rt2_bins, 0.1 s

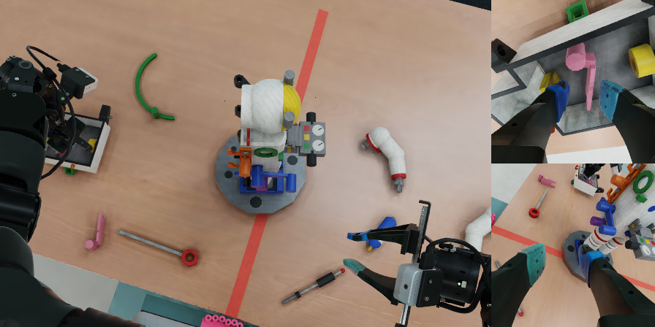R 208 -144 203, 3 95 -31, 90 11 43, 27. L 287 358 49, -5 3 -100, -32 -95 -2, 25. Camera 60 -38 912, 30 9 -95, 28 -96 0

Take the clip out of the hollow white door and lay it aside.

0 128 128 128 128 128 128 179 128 128 126 128 127 128 201
